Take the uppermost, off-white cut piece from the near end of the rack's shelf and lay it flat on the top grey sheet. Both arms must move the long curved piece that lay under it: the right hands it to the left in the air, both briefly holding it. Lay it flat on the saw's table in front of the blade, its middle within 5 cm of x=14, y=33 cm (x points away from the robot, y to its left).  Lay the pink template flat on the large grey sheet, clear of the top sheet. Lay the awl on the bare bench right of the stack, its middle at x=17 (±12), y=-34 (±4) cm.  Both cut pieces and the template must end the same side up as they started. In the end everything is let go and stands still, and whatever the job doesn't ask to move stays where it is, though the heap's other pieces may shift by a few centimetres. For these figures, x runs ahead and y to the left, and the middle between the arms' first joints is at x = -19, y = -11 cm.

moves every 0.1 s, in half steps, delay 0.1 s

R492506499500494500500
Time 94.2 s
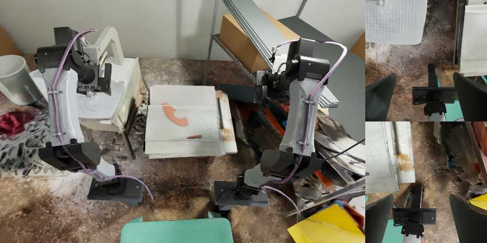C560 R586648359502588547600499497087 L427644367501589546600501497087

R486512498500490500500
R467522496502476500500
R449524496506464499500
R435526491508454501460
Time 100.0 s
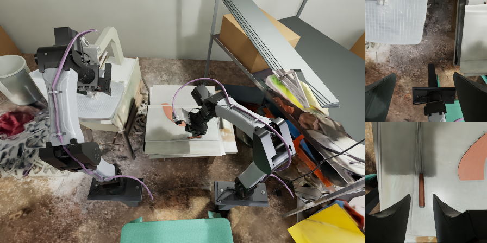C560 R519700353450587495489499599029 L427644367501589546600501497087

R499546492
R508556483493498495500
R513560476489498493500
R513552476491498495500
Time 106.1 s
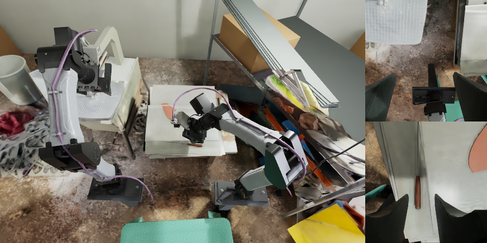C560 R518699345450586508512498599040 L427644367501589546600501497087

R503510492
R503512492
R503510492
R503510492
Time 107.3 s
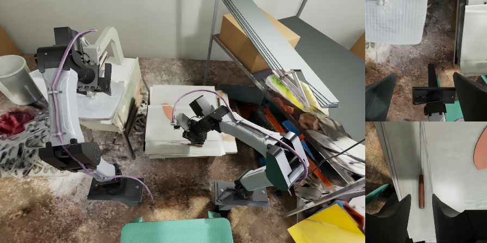C560 R519701343451587508514499599027 L427644367501589546600501497087

R502534496
R502530496
R502528496
R500528498
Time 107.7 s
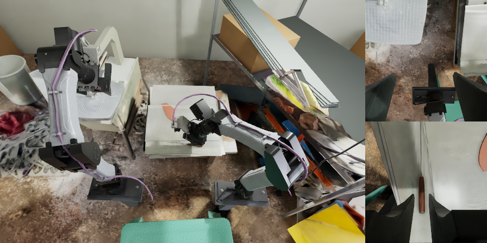C560 R519705343451587509514498599022 L427644367501589546600501497087

R502530498
R502524496
R502522496
R500522498
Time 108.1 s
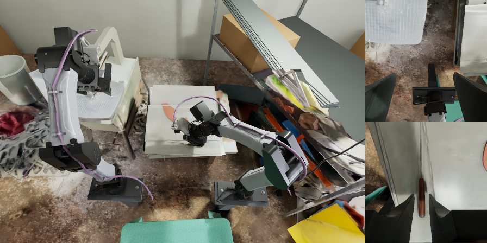C560 R519707343451586509514498599022 L427644367501589546600501497087

R500524498
R502524498
R502522498
R502518498
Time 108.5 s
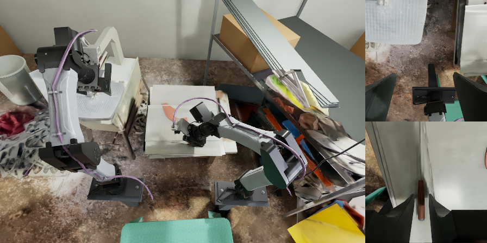C560 R519709343451586509514498599022 L427644367501589546600501497087

R502514498
R500512498
R500510498
R500512498
R502512498
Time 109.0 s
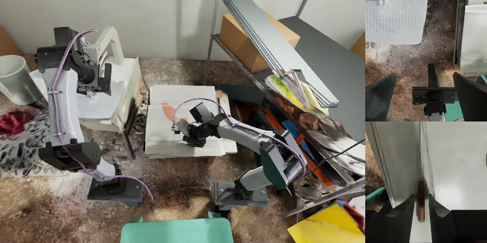C560 R519710343451587509514498599022 L427644367501589546600501497087

R502508498
R500504498
R500504498
R500504498
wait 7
R500504498498500500478
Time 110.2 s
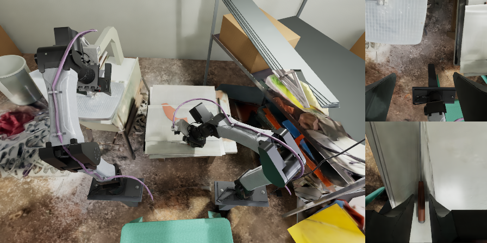C560 R519711343451587508514499599022 L427644367501589546600501497087

R500504498498500500478
R502504496498500498490
R504504496498500498490
R502502496498500498490
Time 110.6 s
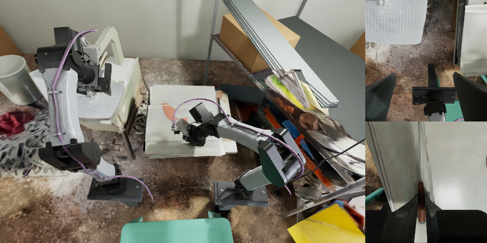C560 R519711344451587509514498599010 L427644367501589546600501497087

R498498498
R496492502
R493474507
R489456509
R487440513
R482428522511500507490
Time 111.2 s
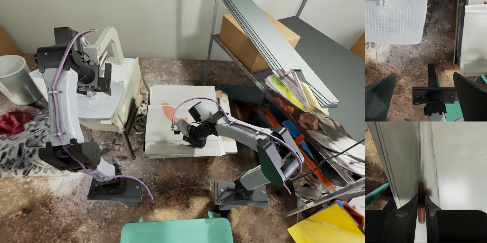C560 R520710341454589503514504599010 L427644367501589546600501497087

R477434529515500510490
R477444529515500510490
R481450526515498510490
R479452526515498510490
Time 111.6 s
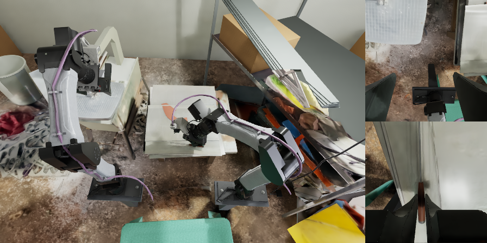C560 R520707341455589502515505599010 L427644367501589546600501497087

R479454526517498510490
R481454526517498510490
R484462522515498508490
R489472513511500507490
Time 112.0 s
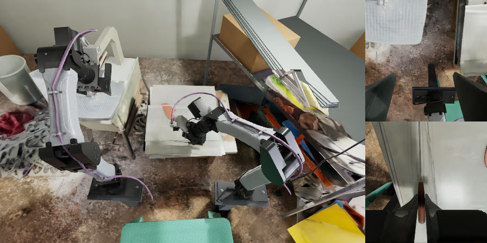C560 R519704343453588504515503599010 L427644367501589546600501497087

R495486509506500503490
R498494504
R498498504
R500498504
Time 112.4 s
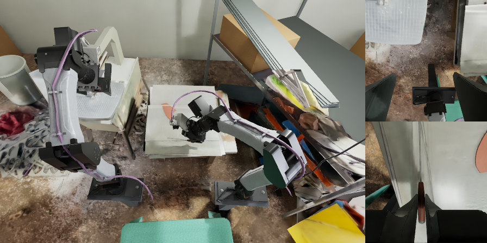C560 R518702344451587507514500599010 L427644367501589546600501497087

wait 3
R509498507502506500490
R517498510502512500490
R540498518500526500490
R561502523498538498490
R580508527496548498490
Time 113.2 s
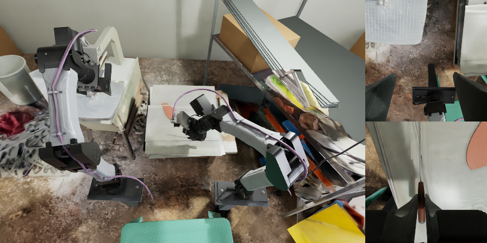C560 R519699347450586513520497598010 L427644367501589546600501497087

R589518522494554497490
R593526518490556497490
R591528518490556497490
R589530518488556497490
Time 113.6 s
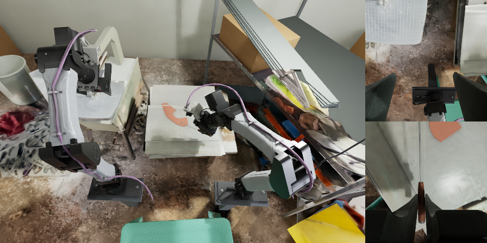C560 R531696353454584528545494589010 L427644367501589546600501497087

R588530516488556497490
R586532515488558499490
R584532515490558499490
R582534513488558499490
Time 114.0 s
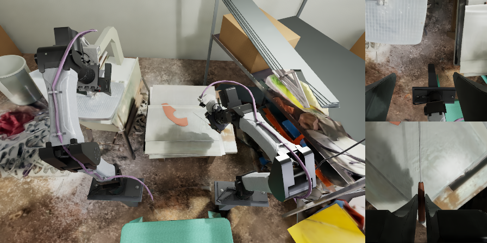C560 R544696360463584541568495573010 L427644367501589546600501497087

R582538513488558499490
R578544514486558500490
R576550514484558500490
R570562512482558500490
